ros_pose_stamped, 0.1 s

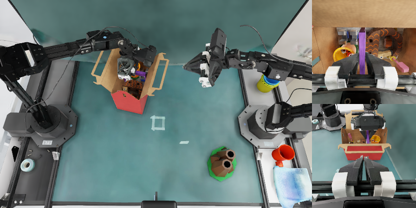R 123 -106 296, 22 86 -47, 97 -24 1, 0. L 200 105 145, -1 -15 -99, -97 24 -3, 11. Camera -304 -1 906, 42 1 -91, 0 -100 -1
right_pose: {position: {x: 0.1226, y: -0.1063, z: 0.2955}, orientation: {x: -0.672, y: -0.532, z: -0.409, w: 0.313}}
right_gripper: {position: 0.0000}
left_pose: {position: {x: 0.2002, y: 0.1055, z: 0.1450}, orientation: {x: 0.613, y: -0.786, z: 0.056, w: 0.051}}
left_gripper: {position: 0.0105}

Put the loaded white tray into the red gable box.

right_pose: {position: {x: 0.1225, y: -0.1062, z: 0.2956}, orientation: {x: -0.672, y: -0.532, z: -0.409, w: 0.314}}
left_pose: {position: {x: 0.2000, y: 0.1052, z: 0.1283}, orientation: {x: 0.613, y: -0.787, z: 0.044, w: 0.051}}
left_gripper: {position: 0.0000}
